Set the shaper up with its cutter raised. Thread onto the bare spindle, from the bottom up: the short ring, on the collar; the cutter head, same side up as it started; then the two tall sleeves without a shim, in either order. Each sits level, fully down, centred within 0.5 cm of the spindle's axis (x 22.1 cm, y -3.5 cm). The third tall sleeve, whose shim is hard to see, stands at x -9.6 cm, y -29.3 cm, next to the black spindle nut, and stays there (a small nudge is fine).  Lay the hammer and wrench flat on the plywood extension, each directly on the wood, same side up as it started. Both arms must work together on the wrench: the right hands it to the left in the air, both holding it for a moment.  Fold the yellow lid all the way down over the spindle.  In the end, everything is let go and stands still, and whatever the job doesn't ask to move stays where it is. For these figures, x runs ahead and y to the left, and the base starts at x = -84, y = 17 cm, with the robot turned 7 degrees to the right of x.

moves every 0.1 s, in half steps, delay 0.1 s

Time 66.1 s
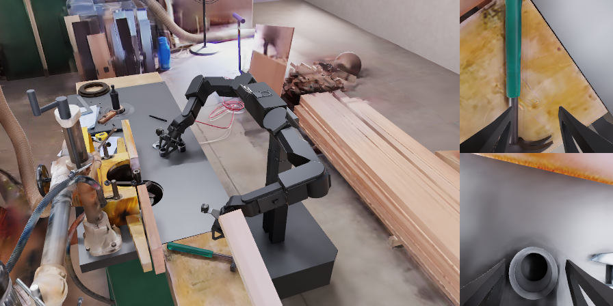C534 R406802700448577464444500583065e452736783 L484786532459591510525501597051e574714541

R500500500500500500460
R500500500500500500460
R499500502500500500460
R499500502500500500460
R499500502500500500460
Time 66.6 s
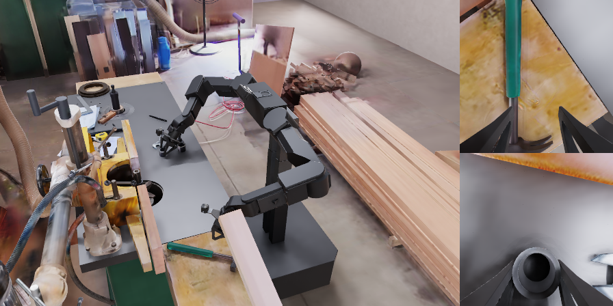C534 R406802700448577464443500582044e452735783 L484786532459591510525501597051e574714541

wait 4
R500476500
R501452498
R498428459497498503490
R492406416491496512490
R494412387487492512490
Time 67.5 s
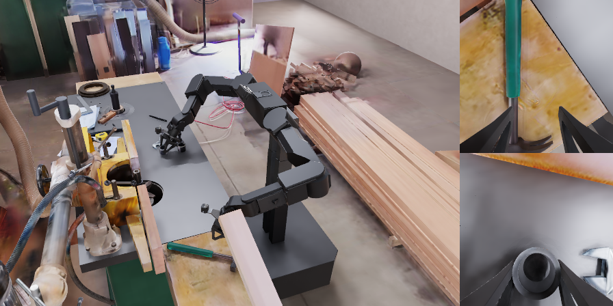C534 R405798700448580468446498584044e451734782 L484786533459591510525501597051e574714541

R503428386486488510490
R500440411490492509490
R493450442492496510490
R495448437492494510490e479508463
R495448432493496508490e476510453
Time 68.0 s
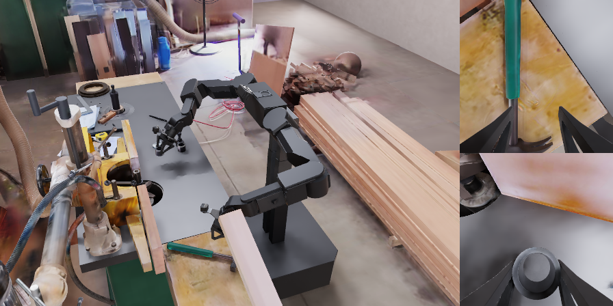C534 R404788680446575463443499582044e442736769 L483786533459591510525501597051e574714541

R495444413488494509490
R495456437493496508490
R485450446493498508490
R485450441495500509490
R486446425492498510490
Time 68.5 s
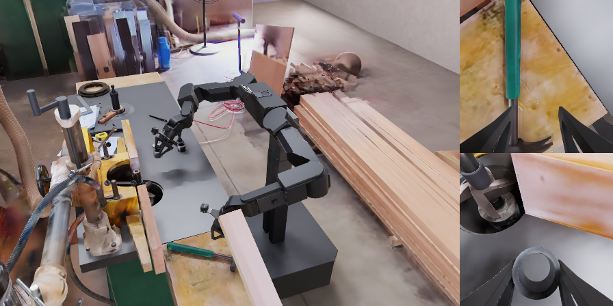C534 R404781666444572459441500581044e437737758 L483786533459591510525501597051e574714541

R495452437493494508490
R494458447495498507490
R486454444495500509490
R488444421494496511490
R494454439495496507490
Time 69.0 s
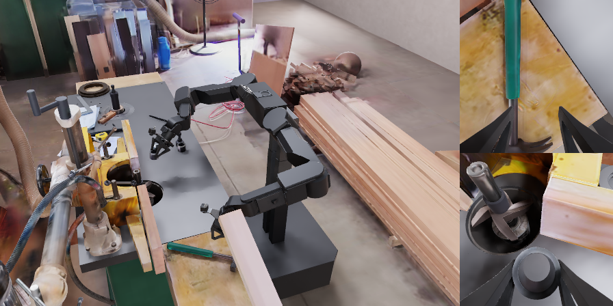C534 R403775653443569456439501580044e433736747 L483786533459591510525501597051e574714541

R491458448495498507490e491496454
R485456446495500509490e492496450
R488450426491500507490
R496454439492498506490
R484448443493498508490
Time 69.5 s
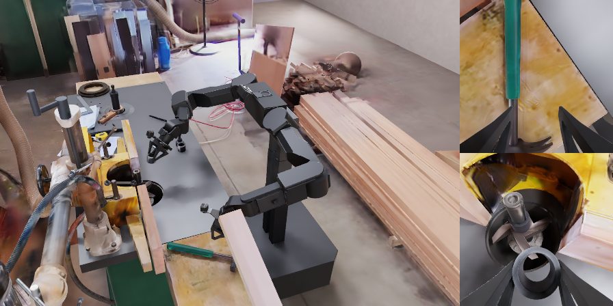C534 R404769636442566452436501577044e430736732 L483786533459591510525501597051e574714541

R471450445493500508490
R468450435493502508490
R482452443494500506490
R476468460494500504490
R469480474494500504490
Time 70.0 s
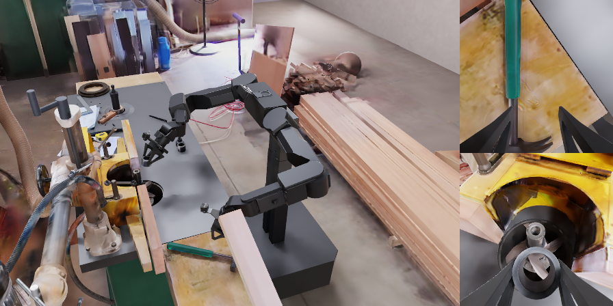C534 R400765625441564451436500577044e429734722 L484786533459591510525501597051e574714541

R466486482495504502490
R478488479
R487488478
R490488481
R488488485
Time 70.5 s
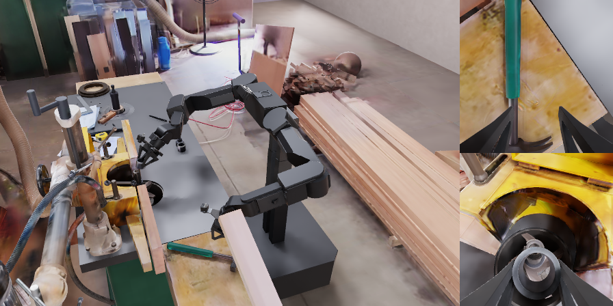C534 R394765622439562451437499577044e430734719 L484786533459591510525501597051e574714541

R489488483
R490488481
R493486485
R495484490
R499482491
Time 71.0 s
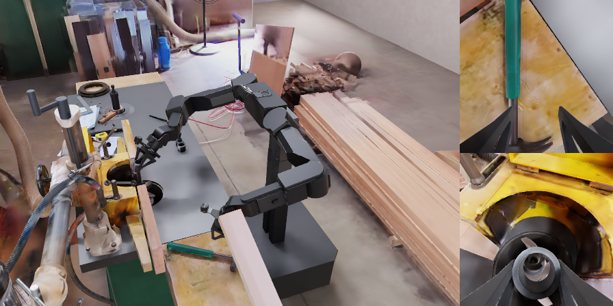C534 R391766620439562451437499578044e430734717 L484786533459591510525501597051e574714541

R501482492
R503482491
R503482491
R503488492
R501492496
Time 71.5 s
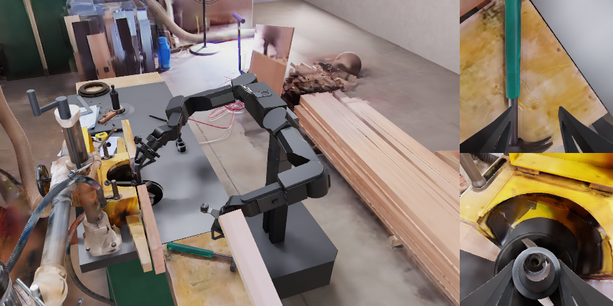C534 R392765619439562450437500578044e430734717 L484786533459591510525501597051e574714541

R500494500
R500496500
R500496500
R500496500
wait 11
R500506500
R501510498
R503520499
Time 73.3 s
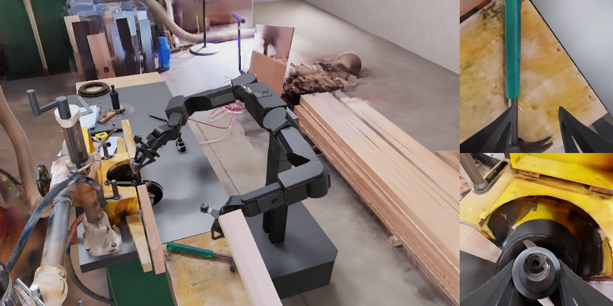C534 R391764619439561450437500578044e430734717 L484786533459591510525501597052e574714541

R503528499
R504536499
R503542499
R501542498
R499536496
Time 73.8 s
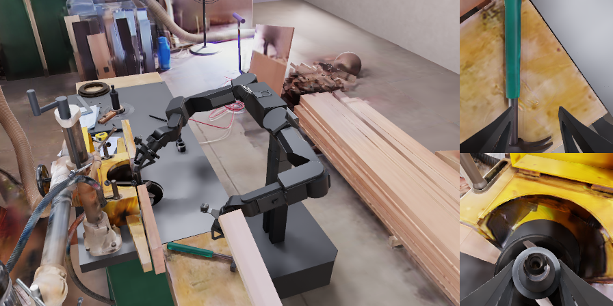C534 R391767619438560449437501577044e430735716 L484786533459591510525501597052e574714541

R502530494506500496509
R502528494509500493500
R502530494514498486500
R499528497518500481500
R495526496519500483500
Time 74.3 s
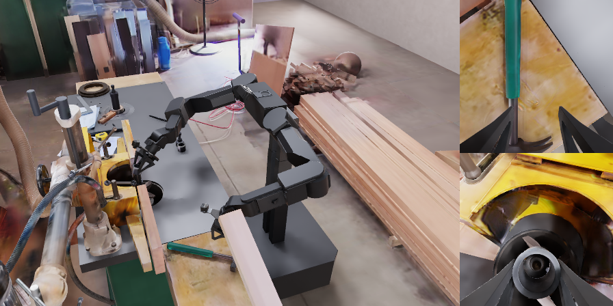C534 R390771618444569453437502577045e430735714 L484786533459591510525501597051e574714541

R496528494518500485500
R497526497512502490500
R496522499508502494500
R498524499506500496500
R501518498
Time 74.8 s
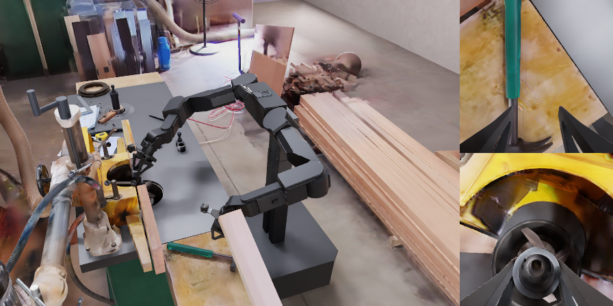C534 R390774617450576459437501578045e430732710 L484786533459591510525501597052e574714541

R500514500
R502514501
R502514501
R502514501
R500514500
R503510499
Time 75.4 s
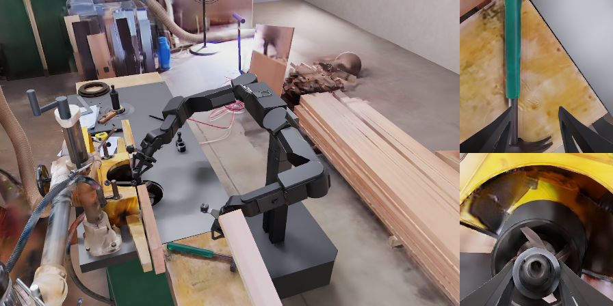C534 R389775617451577459437500577045e430732710 L484786533459591510525501597052e574714541

R502508501
R502506501
R502506501
R502506501
hold
R500510500
R500516500
R502530501
R503538503
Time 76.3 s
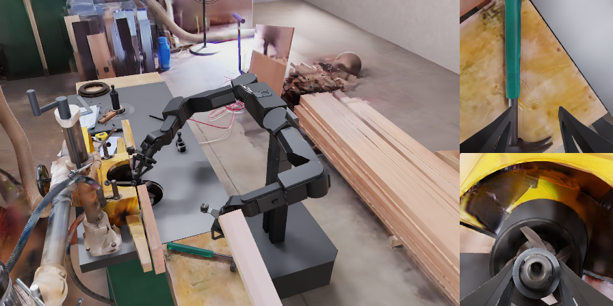C534 R389776617451577460437500577045e430733709 L484786533459591510525501597052e574714541

R503536503
R504528501
R502518501503500499522
R502510501503500499522
R502506501502500501514
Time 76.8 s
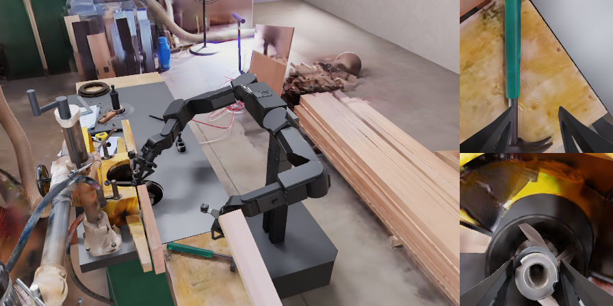C534 R390782617451577460437501578058e431736709 L484786533459591510525501597052e574714541

R501506503
R501506503
R502506501
R502506501
R501504503
R502504501
R518498515
R536490530
R556482539
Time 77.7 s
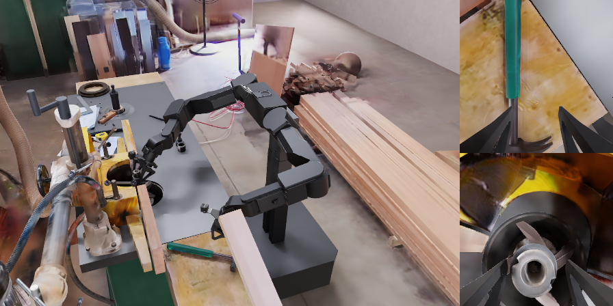C534 R392782619450578461438499579065e431736711 L484786533459591510525501597052e574714541

R558478546
R565478544497494501500
R549484524498492499500e500510536
R541490534498492499500e501512545
R536490553
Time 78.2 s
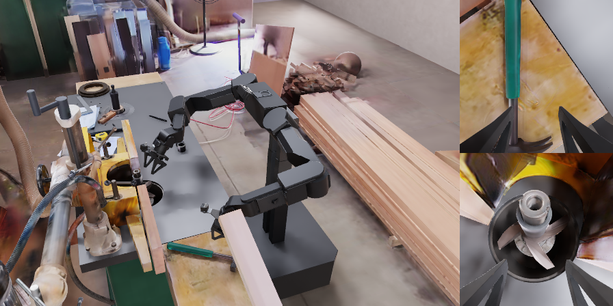C534 R403779628451578461437499577065e430736723 L484786533459591510525501597052e574714541

R536482570497496501500
R520486573495490502496
R513494571495486502500
R502504582496490501500
R500496553496494499500
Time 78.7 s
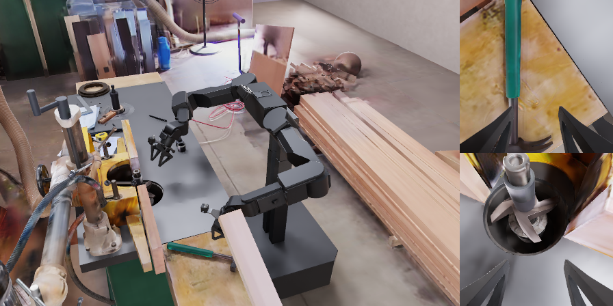C534 R407779646453576456431499572062e432738740 L484786533459591510525501597052e574714541

R499492551496494499500
R502492554493488502500
R494498581496492501500e535510599
R492502565e528510570
R494494551495496502494
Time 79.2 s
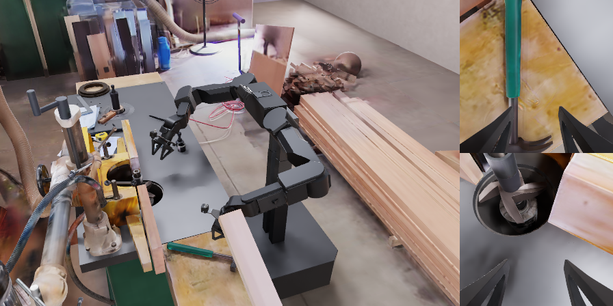C534 R405781661456577453428500569062e437738758 L484786533459591510525501597052e574714541

R501488551492488504494
R491496586496492501500
R487498565
R489494555497498501500
R496492552493490502500
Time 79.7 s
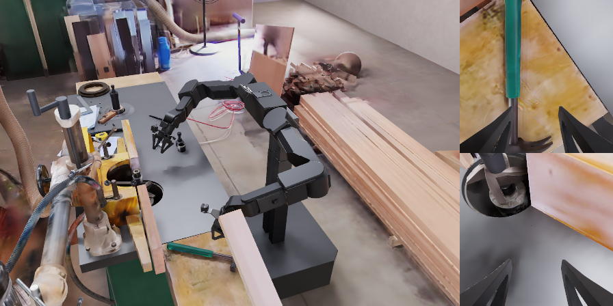C534 R406781672460574445420501560056e445736773 L483786533459591510525501597052e574714541

R486500586497496501500
R481498570
R481496559497500501500
R488494557495492502500
R480500591499498502500e552482557
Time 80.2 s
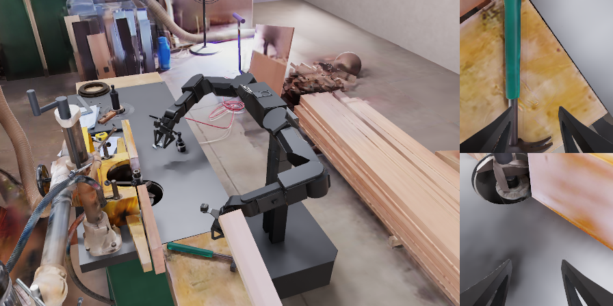C534 R407782685465572440414502551056e453732784 L484786533459591510525501597052e574714541

R474498573e538490541
R478496562497502501500
R485492559495492502500
R478498590497498501500
R473498575
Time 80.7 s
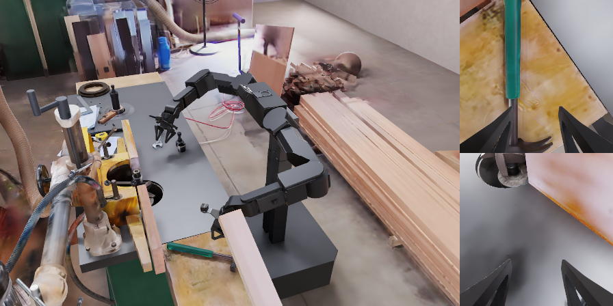C534 R405783698469571436411502546056e460728792 L484786533459591510525501597052e574714541

R476496566499502502500
R487492561495492502500
R477498587497496503500
R472498577
R474500572501504503500
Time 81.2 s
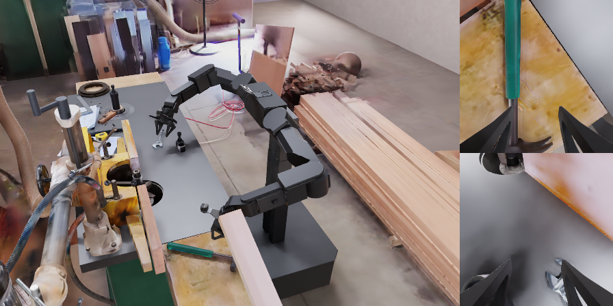C534 R403783714473569433409503540056e467724798 L484786533459591510525501597052e574714541

R487496567499494504500
R479500588501496503500
R476496574
R473496569501504504500
R485494567496494505500
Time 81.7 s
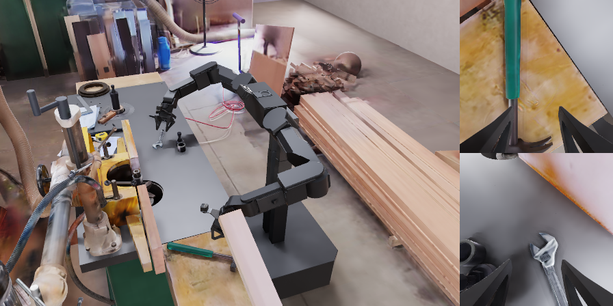C534 R402784728477568431406503534056e470721800 L483786533459591510525501597052e574714541

R477498589497498503500
R474496573
R476494572501504503500
R487492566499494504500
R474492572498500506500
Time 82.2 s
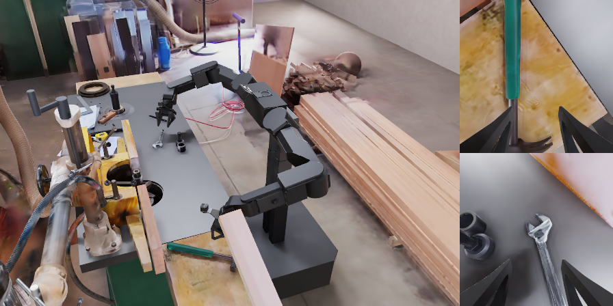C534 R402786744483567428403503525056e471721801 L483786533459591510525501597052e574714541

R472488560498502506500
R478496539496500505500e495518496
R479504522496500505500e491522495
R486510514
R491508514497500501500
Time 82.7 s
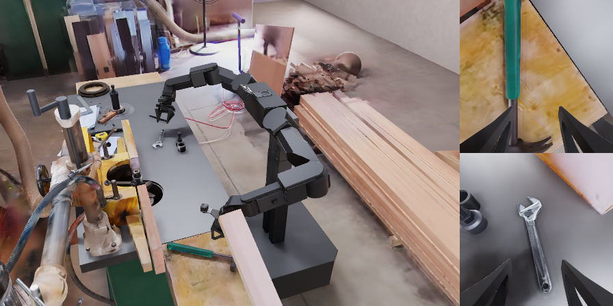C534 R399788753483566427403501524056e470723800 L483786533459591510525501597052e574714541

R489502513
R488502510497500501500
R490504509
R487502508
R489498507497500503500
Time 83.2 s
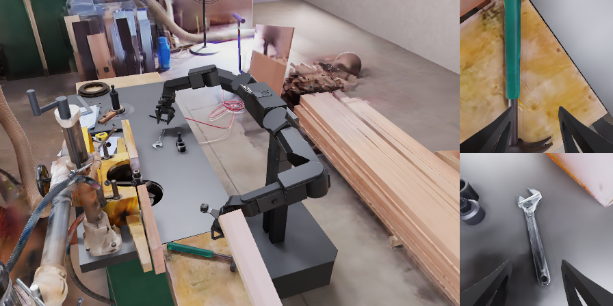C534 R398791756484566426402502522056e468725799 L483786533459591510525501597052e574714541

R492494506
R489492500
R491490497
R492490497
R492488497
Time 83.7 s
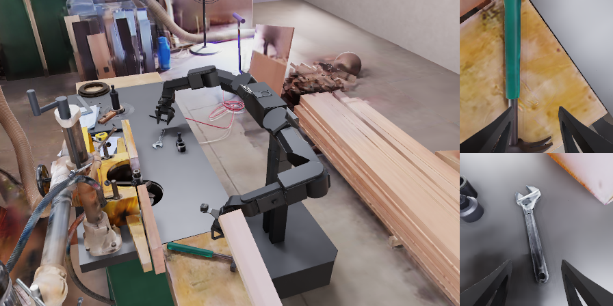C534 R398792757485565426402502521056e467726798 L483786533459591510525501597052e574714541

R492488497
R494492498
R496494499
R498496499
hold
R494520487
R493538478
